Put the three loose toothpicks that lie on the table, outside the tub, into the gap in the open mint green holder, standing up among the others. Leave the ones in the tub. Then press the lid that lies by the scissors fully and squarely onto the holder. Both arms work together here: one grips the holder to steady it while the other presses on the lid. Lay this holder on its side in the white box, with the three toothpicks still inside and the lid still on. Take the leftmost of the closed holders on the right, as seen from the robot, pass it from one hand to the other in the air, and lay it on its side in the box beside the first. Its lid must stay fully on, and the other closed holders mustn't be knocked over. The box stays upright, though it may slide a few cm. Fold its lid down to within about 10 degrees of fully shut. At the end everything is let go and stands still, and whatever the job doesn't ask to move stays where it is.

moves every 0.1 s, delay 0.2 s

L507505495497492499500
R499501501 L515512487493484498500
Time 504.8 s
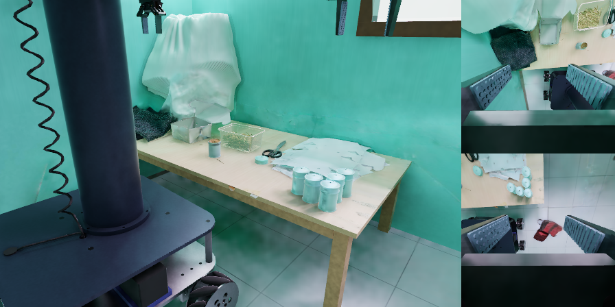C520 R567501412501600504574502433085 L423502581500600499572499431085

R499501501 L526520479487472498492
L534526473483462499492
L538529470480458501488
L540530469478456502495
L540530470477456504493
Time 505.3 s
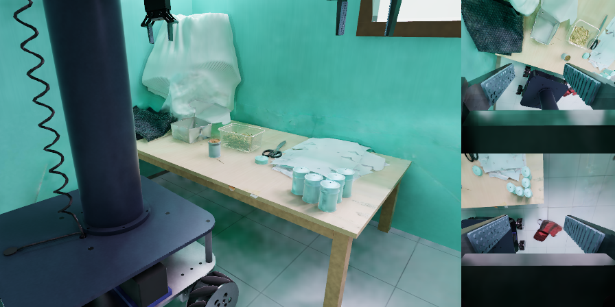C520 R567501412501600504574502433085 L437512573509597478598488486074

L538529471476456505494
L536527472475456506490
L535526474475457506495
L534525476474458507492
L532524478472458509495
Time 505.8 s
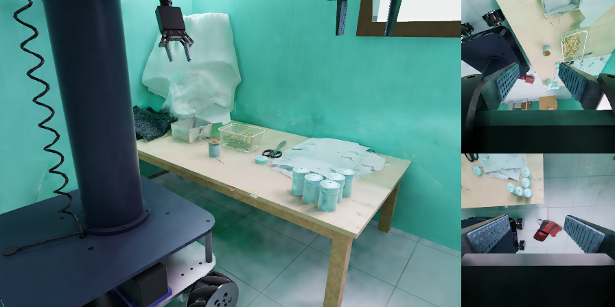C520 R567501412500600504574502433085 L457526560531584455574509567062

L530524479470460510491
L529523480470461510495
L527522483469461512492
L525521483468462512500
L523521484467463512492
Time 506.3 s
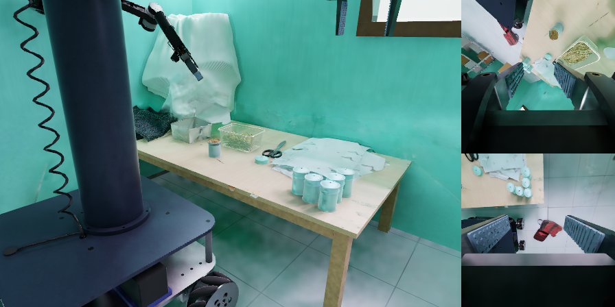C520 R567501412500600504574502433085 L472537552554566448512555583051

L520521484466464513495
L518520487465464513492
L517519487465464513500
L515521488465465514495
L514521488465466514500
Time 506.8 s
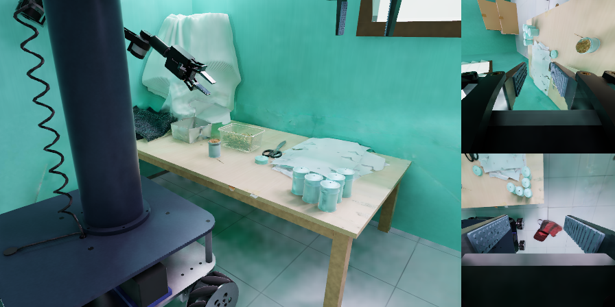C520 R567501412500600504574502433085 L484549544577549460451587512038

L513523489466465515500
L513524487466465516500
L512525486467464516500
L511525486468463515500
L508522486472466512500
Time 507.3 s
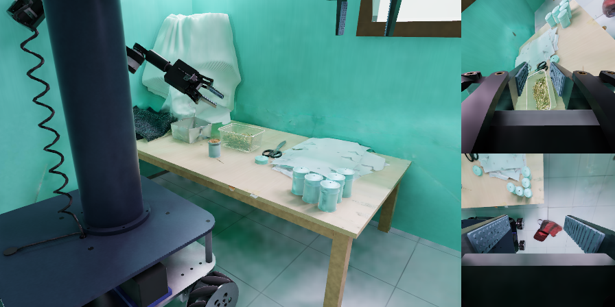C520 R567501412500600504574502433085 L492560540584552483454551428037

L504514489483478507500
L505514490482476507500
L506520489472464509500
L505522484469460509500
L503522484469461509500
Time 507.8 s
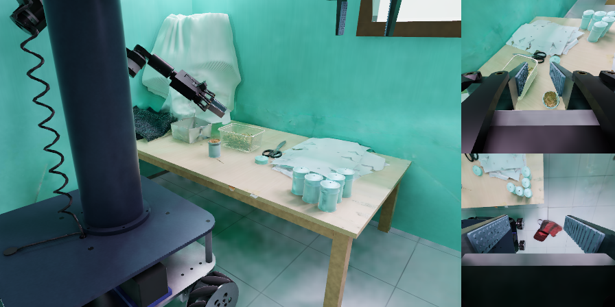C520 R567501412500600504574502433085 L496569535578563505503504400037

L502523484469461509500
L501522483470460509500
L500521481471460510500
L498521481473459510500
L497521482475457510500
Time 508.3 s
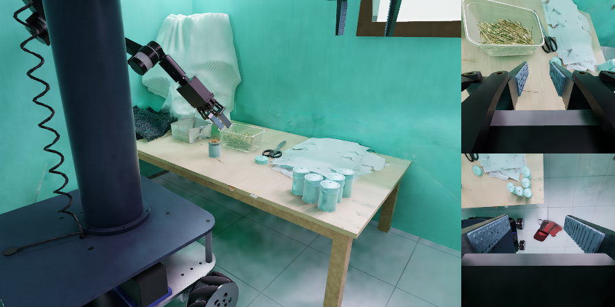C520 R567501412500600504574502433085 L497581529558580516571460442037

L495521482478456510500
L493521483480457510500
L493518484484462508500
L494515485487467507500
L495510487491477505500
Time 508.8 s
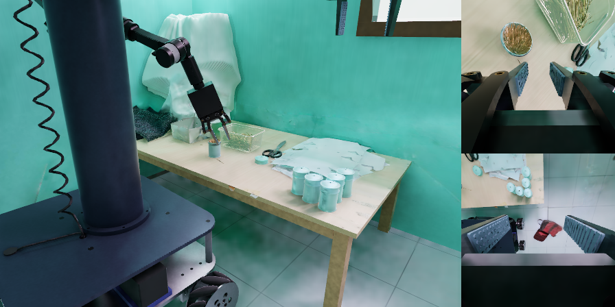C520 R567501412500600504574502433085 L494592524530594517590466529037

L497506490494485503500
L498503493497493502500
L498501495
L498501496
L498502497
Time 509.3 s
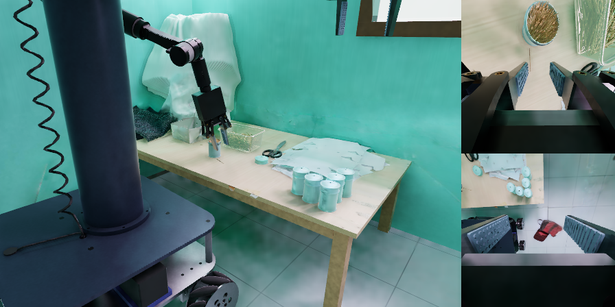C520 R567501412500600504574502433085 L493595521522596515580474553037

L498502497
L498501496
L499501498
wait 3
L501506500500500499473
L502511500501500499473
L502515500501501499472
L503516500500501499492
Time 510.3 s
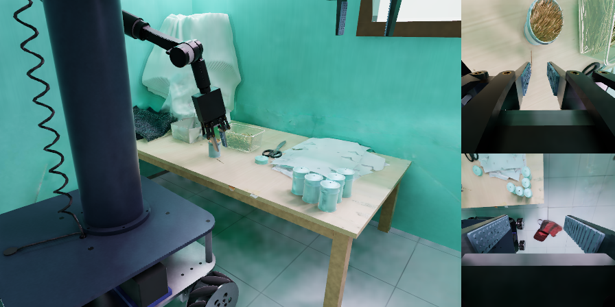C520 R567501412500600504574502433085 L493597521522597515580474554018

L502515501
L502512500
L501510499
L500508499
L500505499
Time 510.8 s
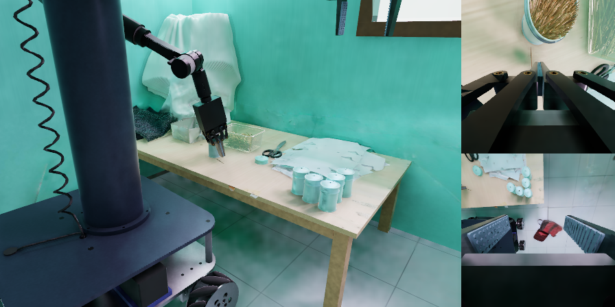C520 R567501412500600504574502433085 L494604521523596515580473553000

L500503499
hold
hold
hold
hold
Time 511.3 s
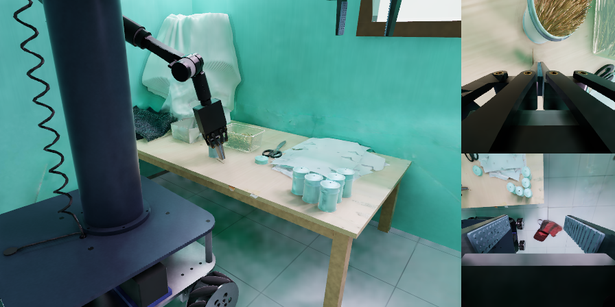C520 R567501412500600504574502433085 L494606521523596515580473553000

hold
L500501500
hold
L500501500
L500502500
hold
L500502500
hold
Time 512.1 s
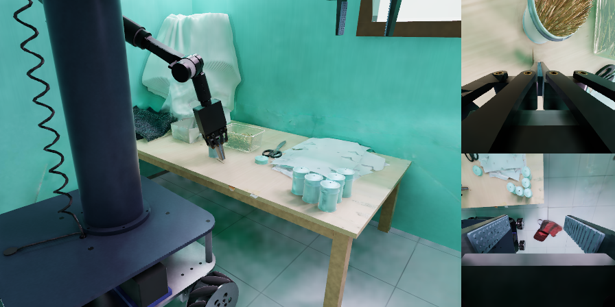C520 R567501412500600504574502433085 L494606521523596515580473553000

L500501501
L500501501
L500502500
hold
L500502500
